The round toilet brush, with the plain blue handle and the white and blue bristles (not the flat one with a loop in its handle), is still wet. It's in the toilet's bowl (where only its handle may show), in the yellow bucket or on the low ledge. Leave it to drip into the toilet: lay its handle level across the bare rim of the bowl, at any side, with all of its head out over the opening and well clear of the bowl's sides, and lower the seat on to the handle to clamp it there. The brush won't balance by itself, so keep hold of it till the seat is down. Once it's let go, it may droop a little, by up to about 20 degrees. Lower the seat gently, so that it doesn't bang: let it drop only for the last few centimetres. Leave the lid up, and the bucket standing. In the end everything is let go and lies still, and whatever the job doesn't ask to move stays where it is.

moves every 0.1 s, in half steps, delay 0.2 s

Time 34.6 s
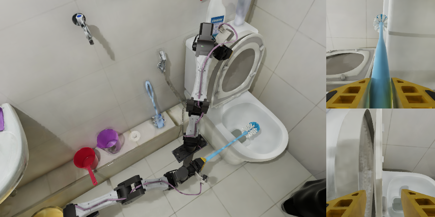C557 R571668443576549543554488417037 L548783344583504555501600491020

R502502505
hold
hold
hold
hold
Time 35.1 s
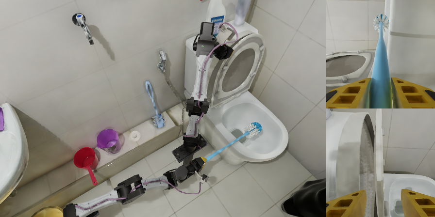C557 R572668444577547543553490416037 L548783345584503554501600492020

hold
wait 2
R514512508497500501500 L503514502
R530522517496500503500 L505528503502500497490
R525520516 L505528503
R524516523 L501538503
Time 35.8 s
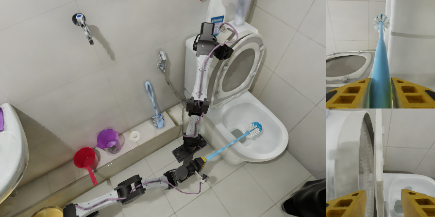C557 R574670444577548541552489415037 L549783345584501554504600493020

R521516528501494503500 L501536503
R524518527500496504500 L503526504501500503490
R516510520 L503518504
R512512523501494503500 L501518503
R511512522501494503500 L500520504
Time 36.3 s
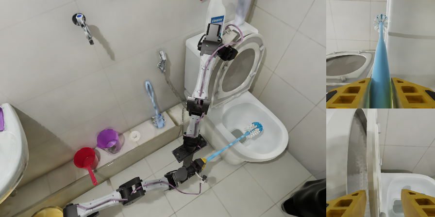C557 R580673446577550540551489415037 L550787345584498554507600494020

R513514521 L501522503
R513510518 L501522503499500506490
R512512520 L500526504
R512512520 L500526504499500506490
R510512519 L500526504498500508490
